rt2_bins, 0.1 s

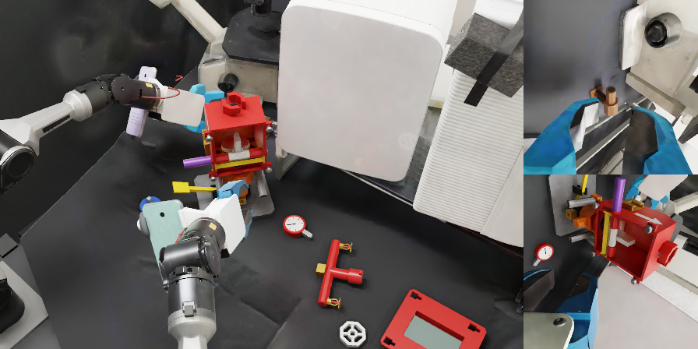R 332 -102 249, 74 33 -58, 35 55 76, 32. L 610 138 87, 73 -29 -62, 68 22 70, 35. Camera -191 -482 1119, 53 34 -78, 54 -84 0

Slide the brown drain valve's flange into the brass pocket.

0 128 128 128 127 128 128 192 130 127 126 128 128 128 187
